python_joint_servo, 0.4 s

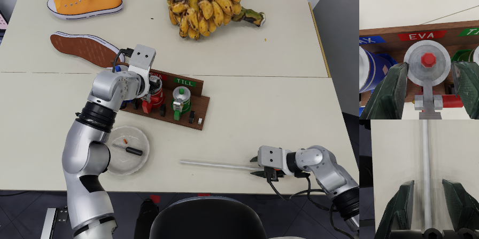R joints -4 -79 13 -13 29 9 62, 200 -189 27, 9 61 -79, 99 -17 -3, 31. L joints -90 39 -49 40 -77 67 7, 438 96 128, 58 -24 -78, -38 -92 0, 44. Camera 79 30 678, 39 -2 -92, -5 -100 0
right.servo_j([-0.074, -1.371, 0.223, -0.222, 0.508, 0.165, 1.090])
right.gripper.move(0.031)
left.servo_j([-1.570, 0.682, -0.849, 0.693, -1.351, 1.175, 0.130])
left.gripper.move(0.044)

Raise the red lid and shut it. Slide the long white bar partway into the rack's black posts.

right.servo_j([-0.116, -1.320, 0.284, -0.242, 0.460, 0.205, 1.055])
right.gripper.move(0.032)
left.servo_j([-1.572, 0.667, -0.866, 0.722, -1.328, 1.154, 0.104])
